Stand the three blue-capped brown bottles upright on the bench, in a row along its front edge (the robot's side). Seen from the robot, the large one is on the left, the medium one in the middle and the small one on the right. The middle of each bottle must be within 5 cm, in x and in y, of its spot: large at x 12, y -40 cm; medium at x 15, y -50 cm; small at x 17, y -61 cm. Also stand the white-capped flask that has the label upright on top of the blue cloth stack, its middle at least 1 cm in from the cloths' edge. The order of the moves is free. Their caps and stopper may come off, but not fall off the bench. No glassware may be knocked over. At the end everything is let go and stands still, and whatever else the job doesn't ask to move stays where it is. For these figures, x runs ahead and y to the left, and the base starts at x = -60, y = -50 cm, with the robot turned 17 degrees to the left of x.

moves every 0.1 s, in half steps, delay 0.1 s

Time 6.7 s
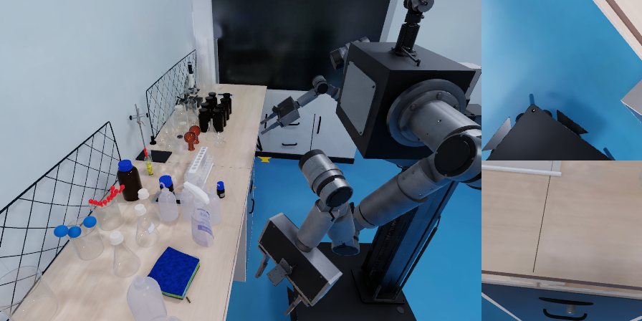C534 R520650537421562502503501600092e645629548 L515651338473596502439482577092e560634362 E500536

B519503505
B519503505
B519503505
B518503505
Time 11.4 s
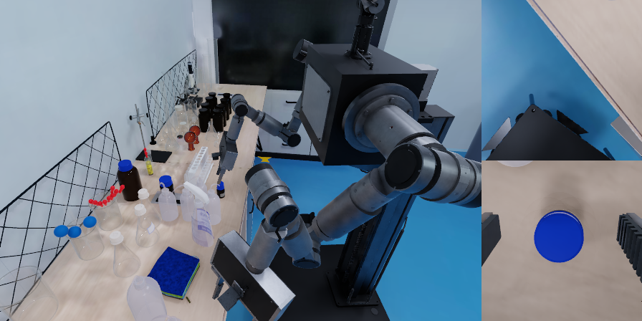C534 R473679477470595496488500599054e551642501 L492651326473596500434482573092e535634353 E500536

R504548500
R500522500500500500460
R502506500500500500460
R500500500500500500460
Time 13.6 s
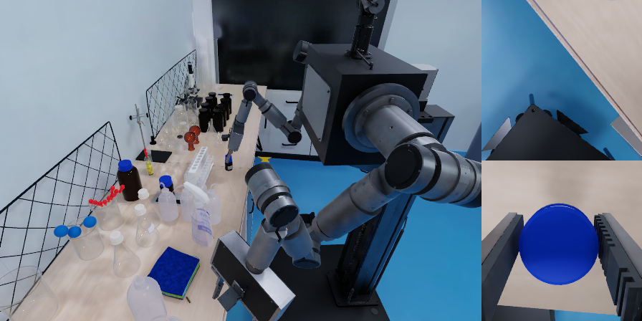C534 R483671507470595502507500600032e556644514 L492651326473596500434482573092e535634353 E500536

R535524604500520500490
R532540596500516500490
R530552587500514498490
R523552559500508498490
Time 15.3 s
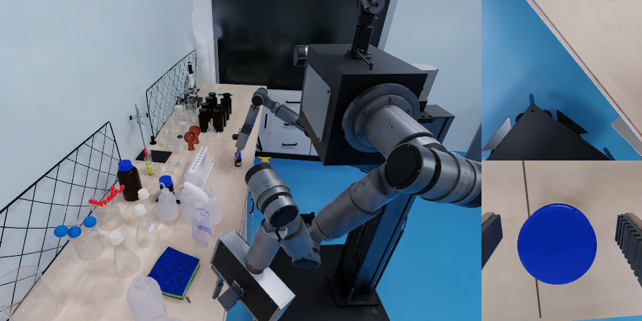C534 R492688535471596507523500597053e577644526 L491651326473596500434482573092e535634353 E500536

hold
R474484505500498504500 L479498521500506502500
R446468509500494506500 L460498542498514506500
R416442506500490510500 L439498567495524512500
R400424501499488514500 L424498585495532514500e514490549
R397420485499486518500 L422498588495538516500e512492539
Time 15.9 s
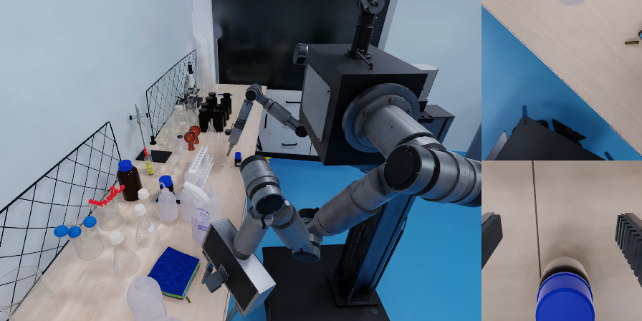C534 R480680536466594505518501598053e564644528 L481650336467594502446480581092e537633358 E500536

R395420473499486520500 L418498592495542518500
R392428457499484522505 L422498590495546518490
R390436447499482522505 L424498589493546518490
R391446439501482522509 L426498585493544520485
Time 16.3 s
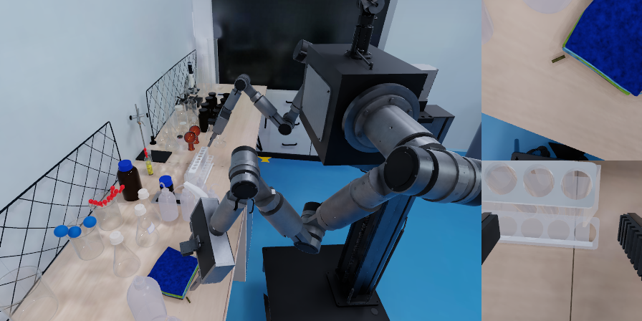C534 R460666531454589501508503600055e548643529 L466650353458590509473478594088e539633363 E500536

R391452433499482522507 L428496583495546520488
R391458427499482522510 L430496583495546520483
R393462427499482522507 L430494581493544520487
R391464425499482522505 L428494587493544520489
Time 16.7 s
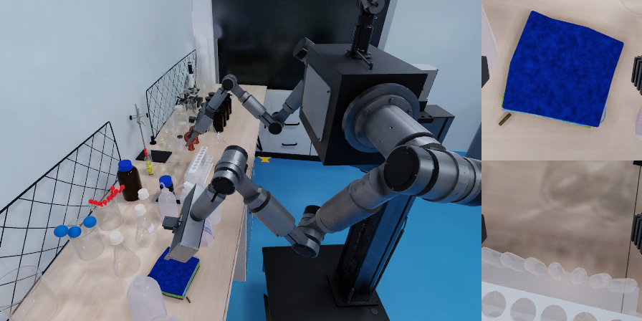C534 R434655516439579493492503600069e534639524 L448650374450584523514482597066e537633361 E500536

R393464423499482522500 L426494589493544520493
R394468419499482520500 L426494593493544518500
R394470419499484520500 L425490597495544518500
R398472419499488518500 L427488597495540518500
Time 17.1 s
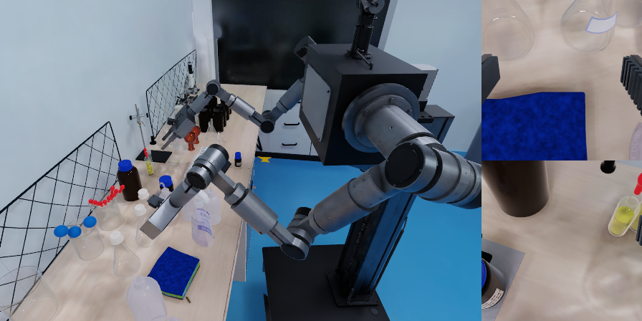C534 R411649499429569484479502598072e524634518 L433650394449578536547490588058e529629357 E500536

R400476417499488514500 L430490595495534516500
R419480432500492508500 L444490576497524512500
R440482447 L459488556498516508500
R469490473 L479492529500508504500
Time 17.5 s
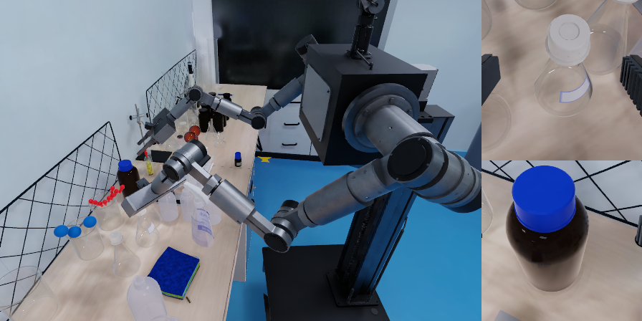C534 R394646485426563478472500596072e515627513 L421649409450574545565498576058e520622357 E500536

R492494494 L496498508
hold
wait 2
R480524495500498502500 L488526509
R461548488 L477554519
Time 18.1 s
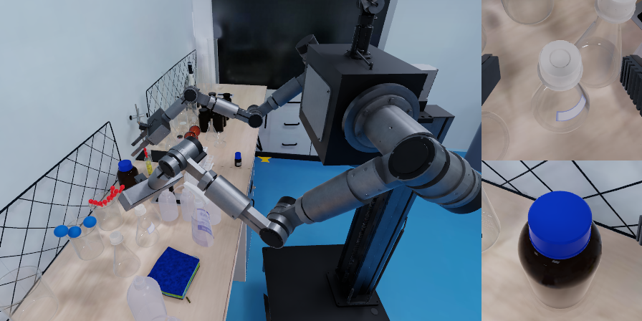C534 R389645481425562477471500596072e511624510 L417649414450573546568500573057e517619358 E500536

R455560486 L475570523
R455566486 L475570523498502502500
R464552490 L481556517
R476534493 L485538513
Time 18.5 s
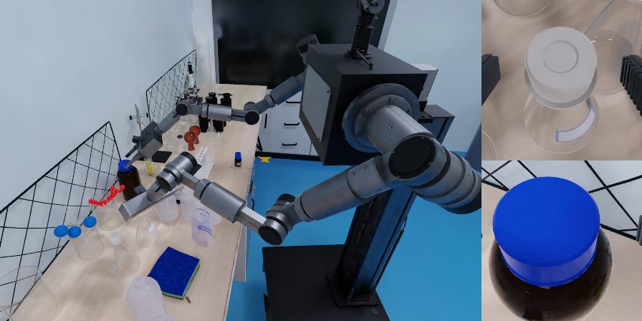C534 R380659479425562478471500596072e508621510 L413664418451574546568500573057e517618359 E500536

R486514495500500502460 L492516508502500500460
R496502498500500500460 L498502502502500500460
R500498500500500500460 L500498500500500500460
R500496500500500500460 L500500500498500500464
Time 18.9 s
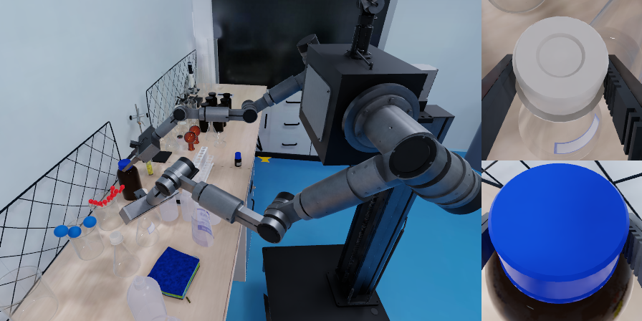C534 R378663478425562478471500596053e506619510 L412667420451574546569500573036e516617359 E500536

R500498500500500500460 L500500500500500500465
R500498500500500500460 L500498500500500500465
R502482500 L511476486
R504466500 L521456475
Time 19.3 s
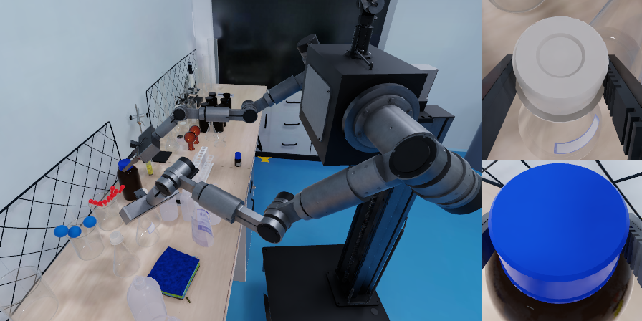C534 R378662478425563478471500596053e506619510 L412666419451574547569500573036e516618359 E500536

R508452500500496502490 L532454463
R512446501500494502490 L542460450
R508468502 L525482469
R502488502 L506496492
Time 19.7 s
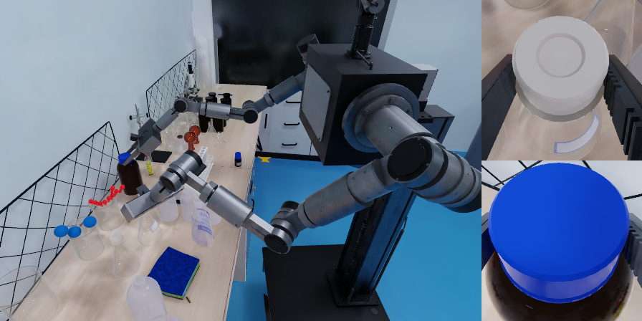C534 R380654478426562475468500595053e507619510 L418657411451573546568500573036e520622356 E500536

hold
hold
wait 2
R512472501498496498490 L517486481
R526446501498492498490 L532476461502498500490
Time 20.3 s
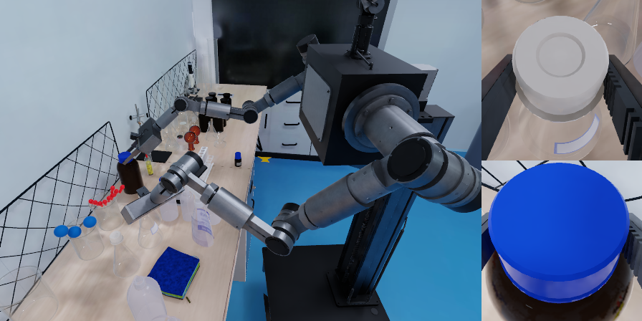C534 R381652478426563475467500595053e507619511 L419656410451574546568500573036e521624355 E500536

R546422506500488500490 L547470442
R564416509500486500490 L559468431
R578420512500482500490 L557470433
R586428512500480500490 L551476438
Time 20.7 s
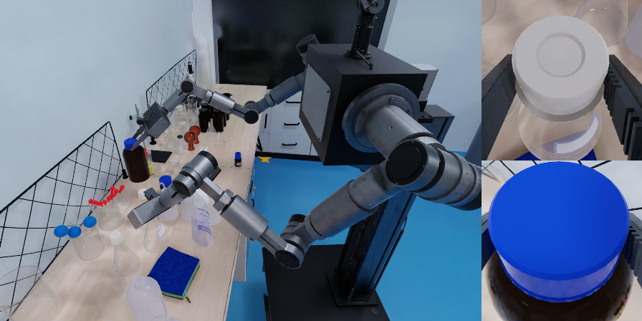C534 R390638478429563469460501592053e508621513 L428650400450573547568500573036e526629351 E500536

R595442514500482500490 L538490456
R601454515500480500490 L525500471
R606468513500480500490 L530518467
R612478513500480500490 L538530460
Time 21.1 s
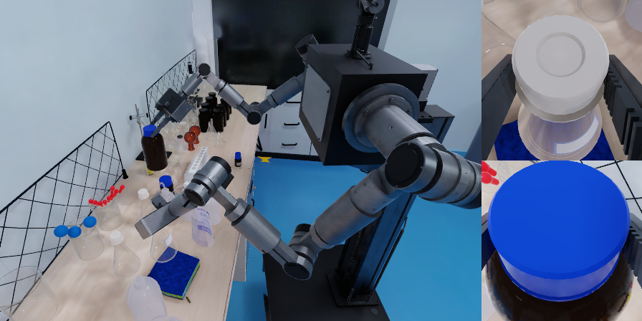C534 R413625481435563457445501584053e512626520 L437648390450573547568499573036e531633346 E500536

R612486513500478500490 L530542467
R614494513500478500490 L517548481
R612506509500480498490 L508538492
R614508507500480498490 L504526496
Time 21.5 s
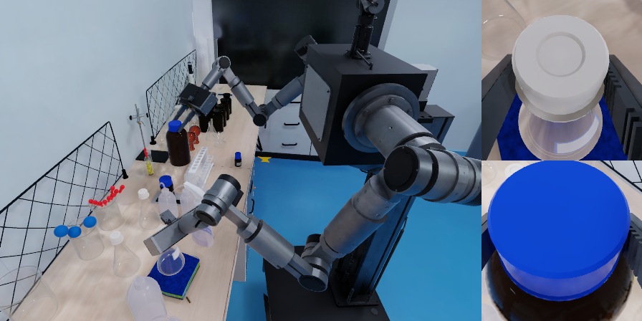C534 R437622484443563447433501574053e520631526 L442657384450573547568499573036e539638343 E500536

R612518503500480500490 L502512500
R608526499500482500490
R604544495500482500490
R597560490500482500490
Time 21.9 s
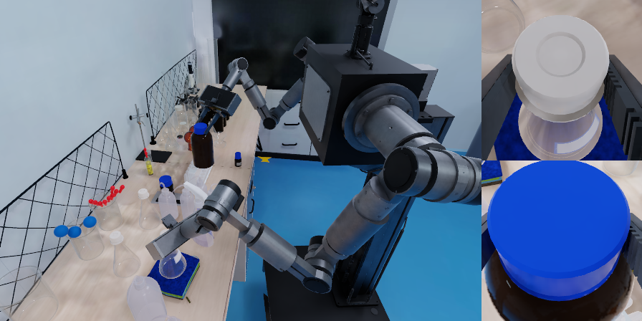C534 R458625484450562440424501565053e531637531 L443659384450573547568499573036e540639342 E500536

R583578488500486498490
R571588487500488498490
R557596489500492498490
R549602490
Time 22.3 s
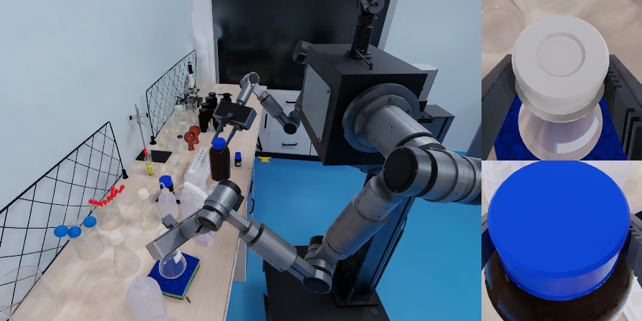C534 R476643482457563435416500555053e557644532 L443659384450573547568499573036e540639342 E500536

R534584494
R522564495
R510544496
R504530498
